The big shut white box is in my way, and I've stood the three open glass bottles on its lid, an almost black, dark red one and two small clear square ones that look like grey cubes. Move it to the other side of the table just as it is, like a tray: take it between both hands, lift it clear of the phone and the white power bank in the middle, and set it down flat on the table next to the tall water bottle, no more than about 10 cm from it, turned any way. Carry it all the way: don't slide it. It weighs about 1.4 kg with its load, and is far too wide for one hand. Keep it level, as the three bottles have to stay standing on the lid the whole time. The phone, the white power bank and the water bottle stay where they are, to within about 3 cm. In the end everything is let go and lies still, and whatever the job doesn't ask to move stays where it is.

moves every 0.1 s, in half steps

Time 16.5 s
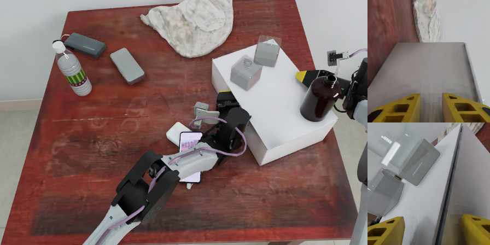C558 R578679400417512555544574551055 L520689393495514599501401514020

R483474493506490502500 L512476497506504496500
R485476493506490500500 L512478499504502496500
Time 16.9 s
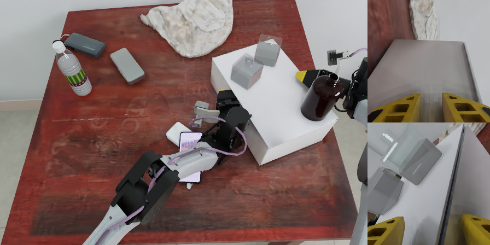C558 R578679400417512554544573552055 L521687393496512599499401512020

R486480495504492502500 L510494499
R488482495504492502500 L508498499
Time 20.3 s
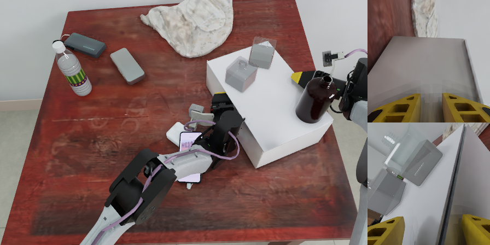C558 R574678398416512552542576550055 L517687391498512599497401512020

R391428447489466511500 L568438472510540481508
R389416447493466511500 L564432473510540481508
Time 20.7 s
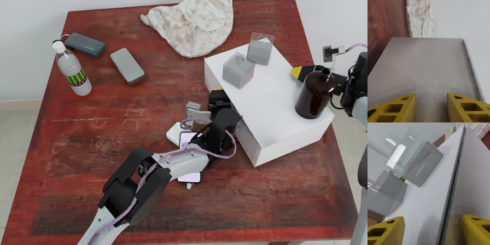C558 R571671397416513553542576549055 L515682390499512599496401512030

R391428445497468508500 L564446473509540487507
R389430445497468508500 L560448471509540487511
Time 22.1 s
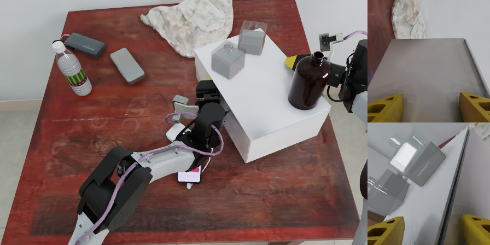C558 R564657394416513553543576549055 L507671387501510599496401510052

R412468451499468508500 L577466480511538485500
R412468451499468508500 L577466480511538485500
R412468451499468508500 L577466480511538485500
R410464451504468506500 L574458478513538483500
R408462449510468505500 L570448476516540481500
R397460444512466505500 L560446471518542480500
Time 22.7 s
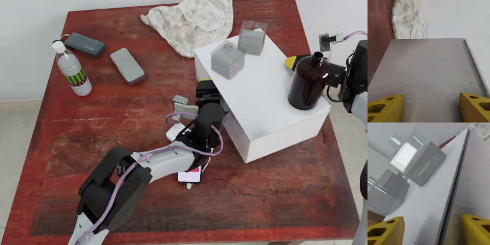C558 R563657393416512553543576550055 L506671387501510599496401510052

R387460439512466503500 L548442470520544478500
R374456426514458503500 L533440467520544478500
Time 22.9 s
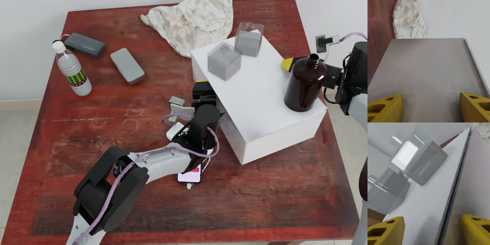C558 R560657392415512552542575551055 L503671386501510600496401510052

R366452413516450505500 L527438466520546478500
R381456421514452505500 L544438468520546480500
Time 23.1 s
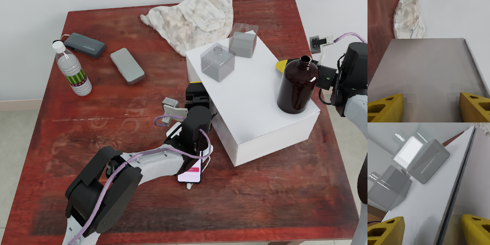C558 R556656390414511549541574554055 L499670385502510600496401510052

R381460421512454505500 L542442469520546480500
R381464419510454505500 L540448469521548482500
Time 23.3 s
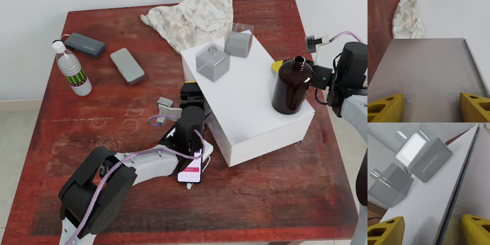C558 R552655389413511548539573556055 L496670384503509600496401509053

R373468414508454505500 L527452464521548482500
R368468412508452505500 L523452464521550484500
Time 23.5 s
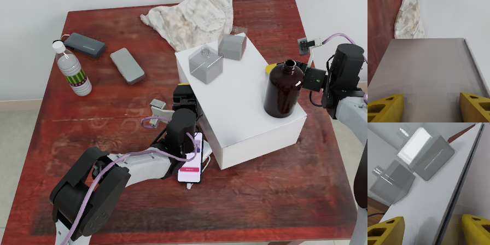C558 R548655387411511544537573557055 L491670383505510599496401510053

R369466414510454505500 L525450464521550484500
R371464414510454505500 L527450464521550484500
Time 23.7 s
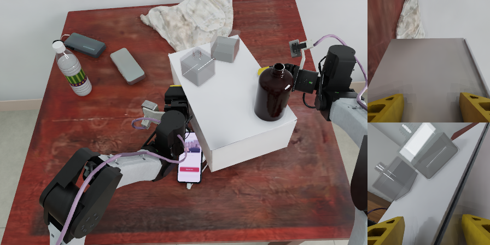C558 R542655384409511541535573558055 L485670382506510599497401510053

R371462414510454505500 L529452466521550486500
R373462416510454505500 L531454465521552486500
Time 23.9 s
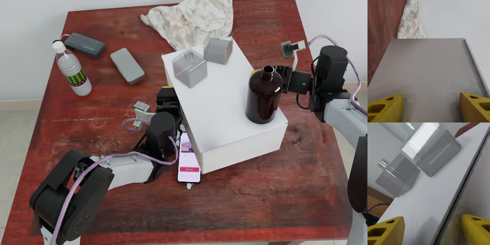C558 R537655383408511537533573560055 L480670381507510599497401510053

R373464416510456505500 L531458465521552488500
R373466416510456503500 L533462465521552490500
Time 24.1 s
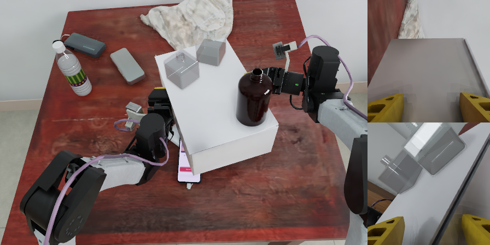C558 R532655381406511534530573561055 L475670380509510599496401510053

R375468420510458503500 L535464465519554490500
R375470424510458503500 L535466465519554492500
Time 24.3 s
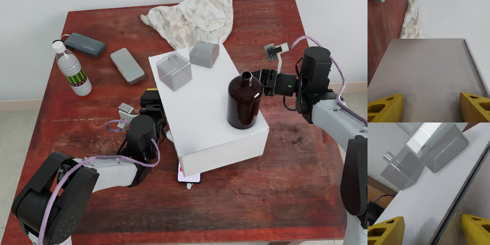C558 R528655379406511531529572563055 L471670379510509599497401510053

R378474430508460503500 L539466465517554493500
R386480437508462503500 L547468466517552493500
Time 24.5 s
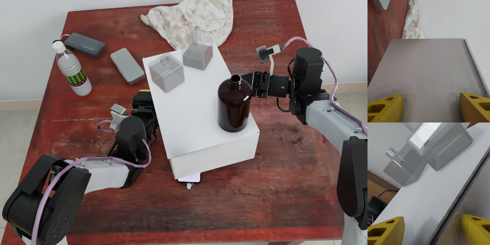C558 R522655377404511527526573564055 L465670378512510599497401510053

R395482444506466503500 L558468467518550495500
R410484449506468503500 L570468470518550495500
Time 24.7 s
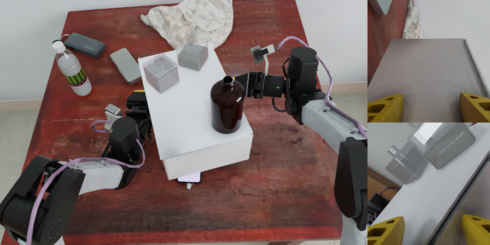C558 R519654376404511524525572565055 L462670378513509599497401510053

R414490451506470503500 L574472472518548495500
R416496453504470504500 L576478472516548495500
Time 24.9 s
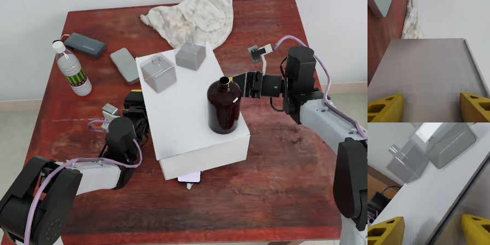C558 R518654376403511523524572565055 L460669378513509599497400509053

R416500453504472504500 L576480472516546495500
R416502455502472504500 L574480472514546495500
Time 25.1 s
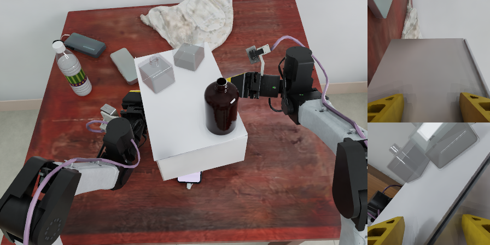C558 R517654375403511523523572565055 L459669378514508599496400509053

R418502455502472504500 L576480472514546497500
R420502456502472504500 L574480474514544497500
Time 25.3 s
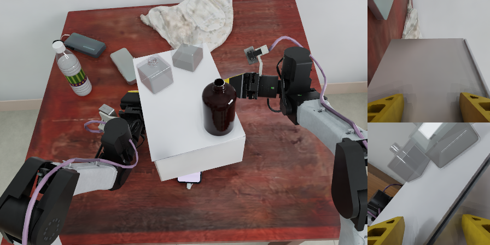C558 R516654375403511522523572565055 L458670378514509599497400509053

R420502456504472504500 L574482474514542497500
R424500458504474504500 L578480476514542495500
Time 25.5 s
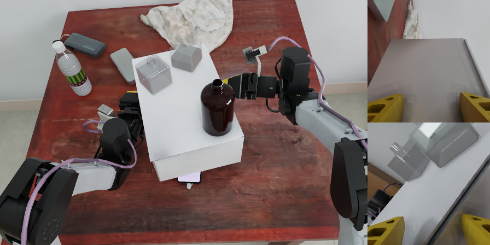C558 R515654375403511521522572565055 L457670377514509599497400509053

R428498458504474504500 L580480475514542495500
R430498458504474504500 L584478475514542495500
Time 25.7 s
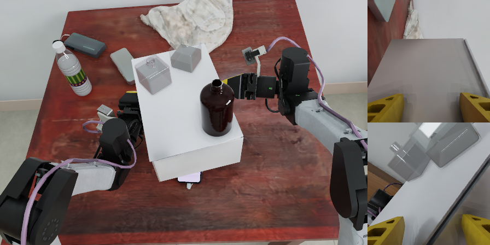C558 R515655375403511521522572565055 L457670377514509599497400510053

R430498460504476504500 L584478475514542495500
R430498460504476504500 L584478475514542495500
R430498460504474504500 L584478475514542495500
R430496460504476504500 L584478475514542495500
R430498460504476504500 L584478475514542495500
R430498460504476504500 L584480475514542495500
R430498460504476504500 L584480477514542495500
R428494458504478504500 L586476473516546495500
R426492458504482502500 L586474471516548495500
R416486455506482503500 L578476468516552497500
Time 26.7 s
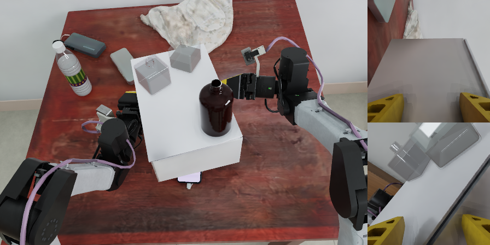C558 R514654374403511521522573565055 L456670377514509599497401510053

R408482451510484503500 L569476464518556497500
R395470448514486505500 L557478461518558499500
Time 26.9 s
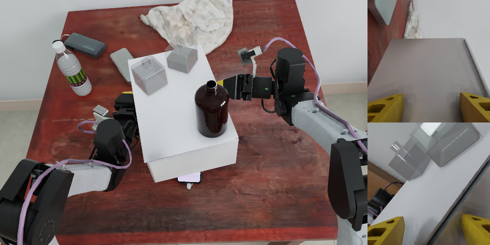C558 R511655374403511520521573565055 L453670377515509598497400510053

R389460445516488505500 L549482458516560501500
R387454445519494507500 L545482456516560501500
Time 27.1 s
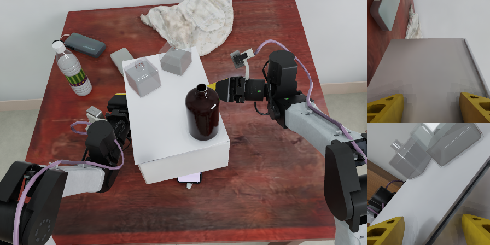C558 R506655372403511519521573565055 L448670376516509598498401510053

R387448445521498508500 L543482456516562501500
R389442445521500510500 L545484458514562501500
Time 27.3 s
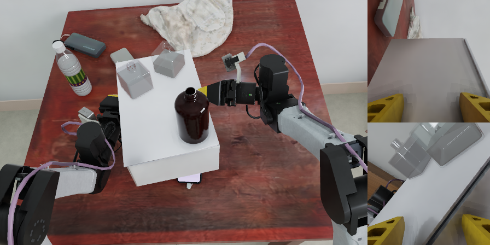C558 R501656370403512521522573564055 L443671375518510598498401510053

R389438447521500510500 L545484458514562501500
R390440451521500512500 L545488458514560501500
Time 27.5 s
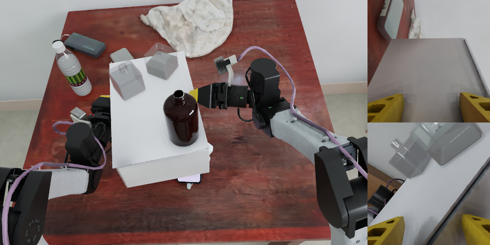C558 R495655369403511522523574564055 L438670375520510598499401510053

R390446451521500512500 L545492458512560501500
R388452457521500512500 L545498458510560501500
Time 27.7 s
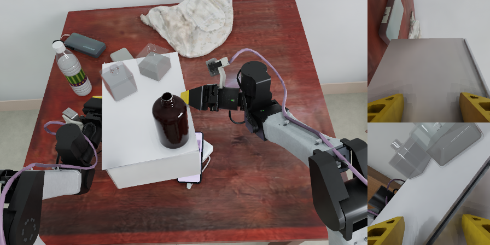C558 R490655367404511524524574563055 L433670374521509597498400510053

R386456461521500512500 L545504458506560502500
R385452463521500514500 L543512460504560502500
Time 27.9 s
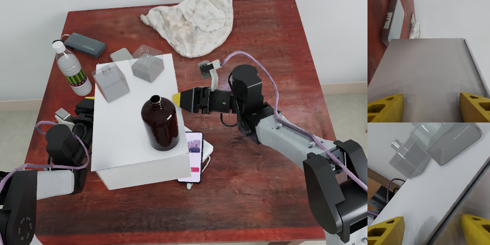C558 R485655366404511525525574563055 L428670373523509597499400510053

R385448467523500516500 L541518463500560500500
R385446469523500516500 L539524467498558500500
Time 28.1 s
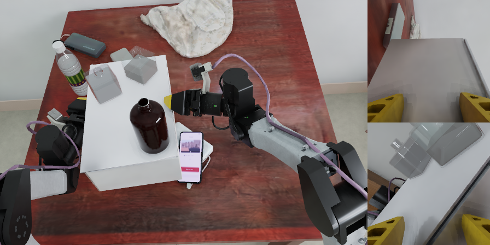C558 R480655364404511526526574562055 L422670373524509597499400509053

R387446469524500518500 L538530471494558498500
R389444469524500518500 L538542473492556497500
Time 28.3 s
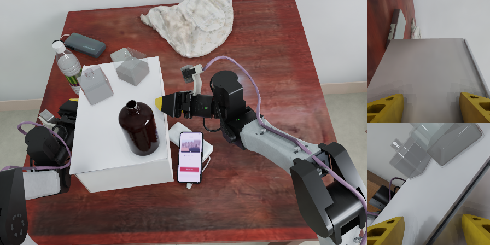C558 R474655363404511527526574562055 L417670372525509596499400510053

R391442467524500518500 L538550475490556495500
R399440466528500520500 L542550476492554495500
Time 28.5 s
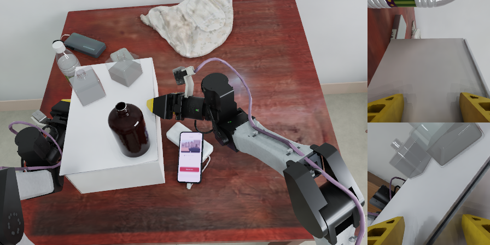C558 R469655362405511528526574562055 L412670372526509596499400509053

R407440465528500522500 L546552478494552495500
R425466468526498520500 L558562475496548496500
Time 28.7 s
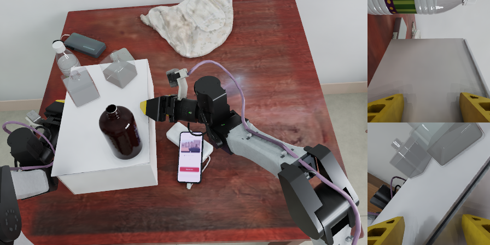C558 R465655361405511528527574562055 L408671371527509596499400509053

R439488469524496518500 L568570474498544498500
R450498474524496518500 L578582472496544496500
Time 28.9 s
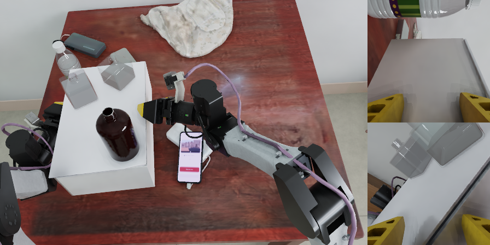C558 R464658361405511529527574562055 L407673371527508596499400509053

R458502473524496518500 L582590467496542496500
R458490471524496518500 L583582465494542497500
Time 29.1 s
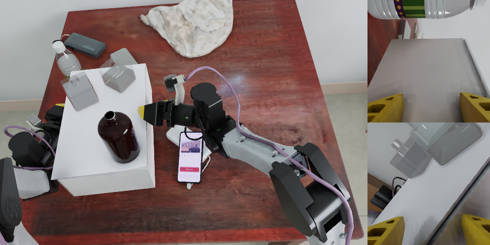C558 R464661361405511529527574562055 L407676371527508596500400509053

R460492473523496516500 L583584463492542495500
R460488475523496516500 L583580465492542495500
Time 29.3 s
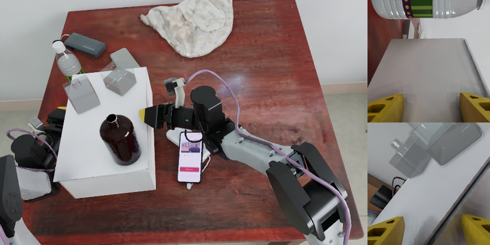C558 R464663361405511529527574561055 L407678371527509596500400509053

R460484475526496518500 L583578465494542495500
R462486473523496516500 L585580463491542493500
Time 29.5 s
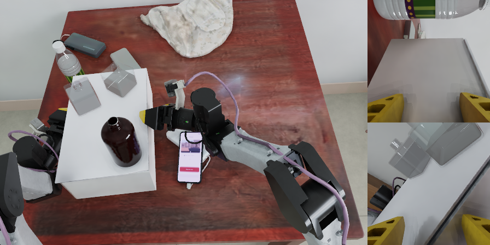C558 R464666361405511529527574561055 L407680371527508596500400508053

R462482473523496516500 L585578463489542493500
R462480473523496516500 L585576461489542493500
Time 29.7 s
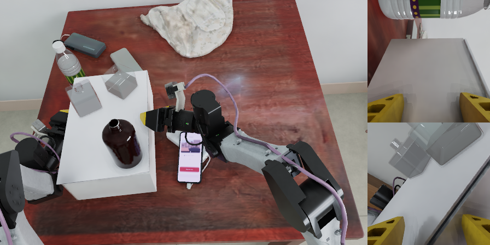C558 R464667361405512529527574561055 L407682371527508596500400509053

R462478475523496516500 L585572461489542493500
R462474475523498516500 L585570461487542493500
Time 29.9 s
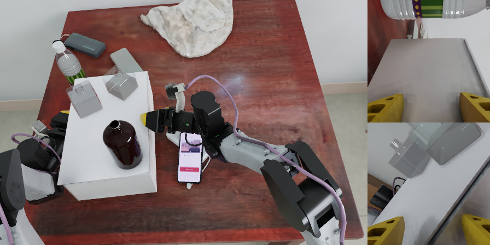C558 R464669361405512529527574561055 L407684371527508596500400508053

R462476475523498516500 L585572461487540491500
R462476475521498516500 L585574461485542489500
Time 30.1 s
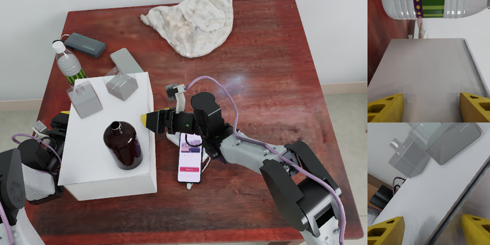C558 R464670361405512529527574561055 L407684371527508596500400508053

R462474475521496514500 L585572461485540489500
R462470475521496514500 L585570461485540489500
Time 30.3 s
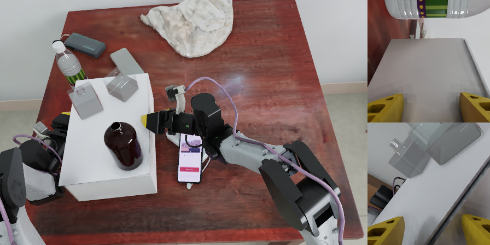C558 R464671361405512529528575561055 L407685371527509596500400509053

R462466475523496516500 L585562461485540491500
R462464475523496516500 L585562461485540491500
R462464475523496516500 L585562461485540491500
R462464475523496516500 L585562461485540489500
R462464475523496516500 L585562461485540489500
R462464475523496516500 L585562461485540491500
R462468471526494518500 L587568459487542491500
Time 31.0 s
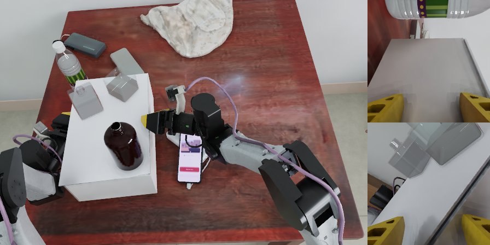C558 R464671361405512529528575561055 L407685371527509596500400509053

R461472467530492520500 L589574459487542491500
R461480467530490520500 L589580459487542491500
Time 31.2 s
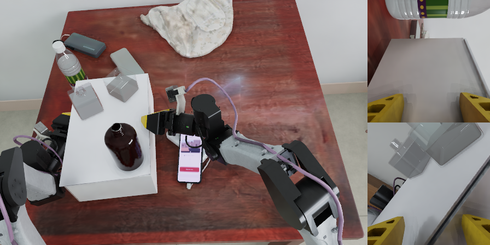C558 R464672361405511529527574561055 L407686371527508596500400508053

R461484465530490518500 L589584459487542491500
R461484465530488518500 L589584459487544491500
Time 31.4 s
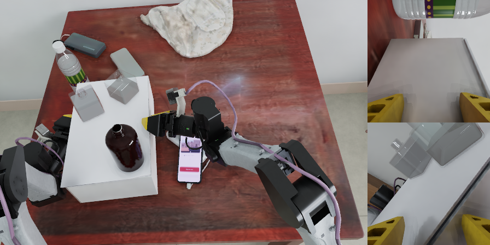C558 R464674361405511529527574562055 L407689371527509596500400510053

R463484463530488518500 L591578460489544491500
R463486463529488516500 L589576461491544491500
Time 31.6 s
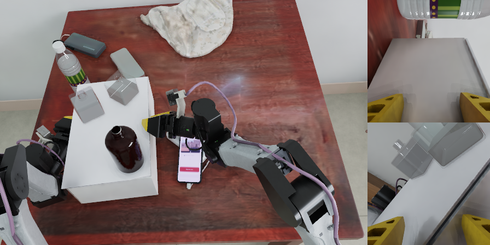C558 R463675361404509528526573563055 L406691371527509596499400509053

R463494465525490514500 L591580462489544493500
R467502471521492510500 L563586465481530493500
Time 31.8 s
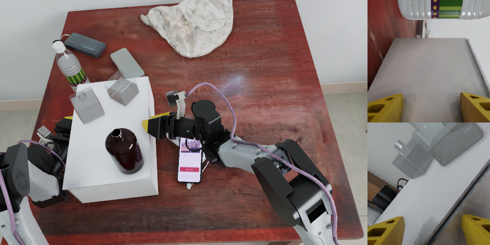C558 R463676361404508528525572564055 L406692371527508596499400509053

R474508476515496509500 L535592465473514494500
R478516480510498505500 L507598467467500493500
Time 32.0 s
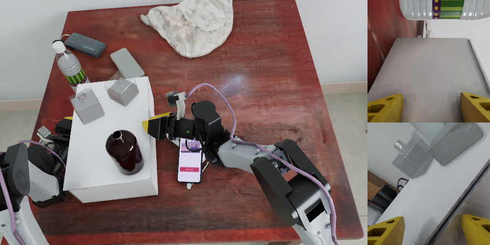C558 R463676361404508528525572565055 L406692371527508596499400509053

R483526485506500502500 L481608469461488493500
R498536504500508496500 L485606469461490491500
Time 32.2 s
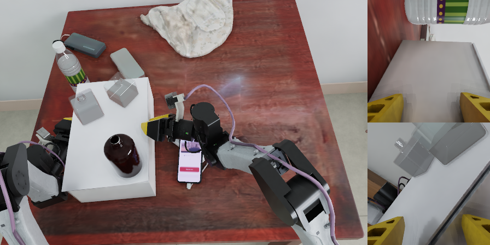C558 R462677360404508527524572565055 L405693371525510596499401511053

R518548525493518491500 L495598468465494493500
R540556545489526487500 L501594468467496493500
